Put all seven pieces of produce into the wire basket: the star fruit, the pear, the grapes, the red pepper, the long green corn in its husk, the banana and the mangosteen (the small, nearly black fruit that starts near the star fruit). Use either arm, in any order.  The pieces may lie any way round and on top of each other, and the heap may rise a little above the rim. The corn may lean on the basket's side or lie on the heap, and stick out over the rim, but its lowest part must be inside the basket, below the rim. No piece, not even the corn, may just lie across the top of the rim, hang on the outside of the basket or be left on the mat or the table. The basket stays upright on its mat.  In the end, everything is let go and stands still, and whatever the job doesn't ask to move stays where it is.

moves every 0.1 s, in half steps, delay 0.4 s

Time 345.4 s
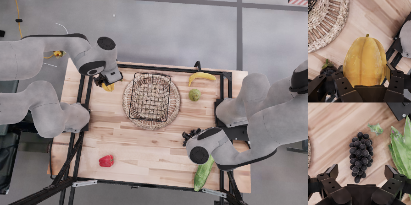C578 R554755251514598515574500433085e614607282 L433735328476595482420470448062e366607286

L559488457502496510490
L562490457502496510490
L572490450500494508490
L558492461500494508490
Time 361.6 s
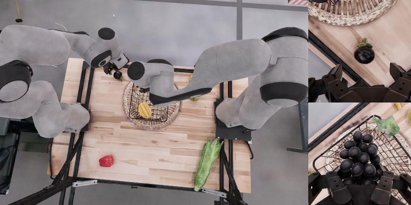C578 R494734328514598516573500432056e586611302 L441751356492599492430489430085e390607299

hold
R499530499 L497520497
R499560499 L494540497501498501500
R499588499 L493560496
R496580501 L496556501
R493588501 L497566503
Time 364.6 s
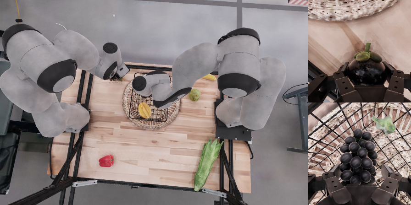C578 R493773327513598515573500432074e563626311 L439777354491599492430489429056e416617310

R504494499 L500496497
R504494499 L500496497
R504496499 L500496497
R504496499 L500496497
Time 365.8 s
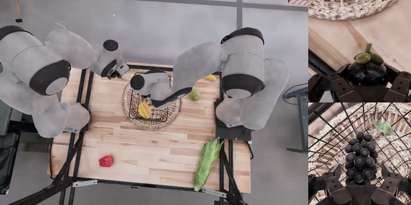C578 R492766328514598516572501431074e567623310 L440769356490599494429489430054e410613306

R583446500485484510500 L529424439497490500490
R588468502480478512500 L530440440500490503490
R588478502478474517500 L536446443501490504490
R582482505478474520500 L538450447501490504490
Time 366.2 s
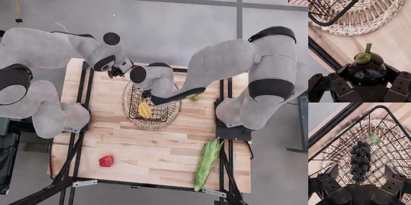C578 R495744329513598516573502432085e582613304 L448749350493599493432490428054e390606298

R584488509476472524500 L540450450501492504490
R585490510476470524500 L543452453501490504490
R588498510472468526500 L545454451500490503490
R588504510472466526500 L549456450499488504490
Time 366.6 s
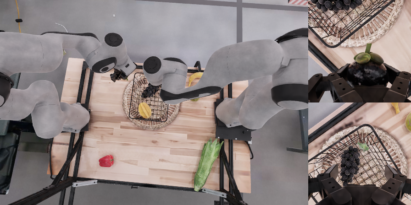C578 R506738329509599508579498439085e595609299 L454740342494599492434490425054e381605293

R585510508471466524500 L550460446497488503490
R581514503471466524500 L553462446497488503490
R578518498469466523500 L555468444497488503490
R578520495466464520500 L555470444497488503490
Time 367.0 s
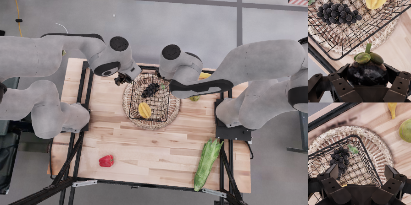C578 R518737331501600494587496450085e606607296 L461734335494600493436491424054e378605291

R576522493465464519500 L555476444499486504490
R572524495463464517500 L555480444497486506490
R569528495465466516500 L557488444497488506490
R566534498465468513500 L560492444497488506490
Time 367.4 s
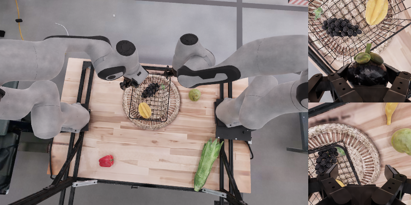C578 R530739333495597478594497465085e613607297 L469729328495600493439491421054e379605290

R566542501465468510500 L562500446497488506490
R564546504466470509500 L564504446499488507490
R565552511466470506500 L569510441499488507490
R568558516466470506500 L574516438499488507490
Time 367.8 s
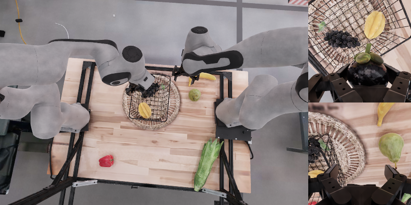C578 R542742333494592460598498481085e614607300 L477725320496600492442492419054e380605290

R557552519472476503500 L566518447499488507490
R540544519479482504500 L563524450497490506490
R524534515486488503500 L559528457497490506490
R513526513489492503500 L553530463499490504490
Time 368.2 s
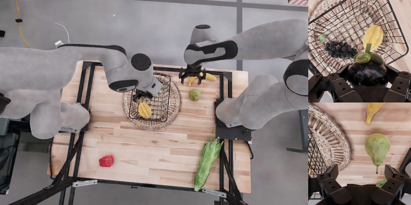C578 R553747331499584445600499497085e608607305 L485724311496600492445492417054e386605289

R509518508490494504500 L549530467499490504490
R507514510492496506500 L545526471499492501490
R507512510493498507500 L541524475499492501490
R504512510493500507500 L535520481499492501490
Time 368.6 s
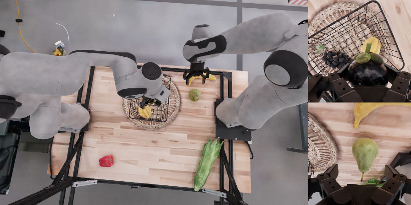C578 R560753333506578438600498506085e599609311 L493726304495600492447490416054e393606289

R503510508494500506500 L528516486499492501490
R500508508496500507500 L527516487500492500490
R499506507497502506500 L525518486500494500490
R497506506497502506500 L525518486500494500490
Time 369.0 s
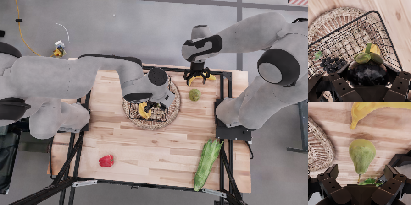C578 R561755333508576436600498509085e596610313 L497729300494599491448490415054e399607288

R497506506497502506500 L525520483499494501490
R499506507497502506500 L521518487499494501490
R500504506 L520516491499494501490
L517512494499494501490
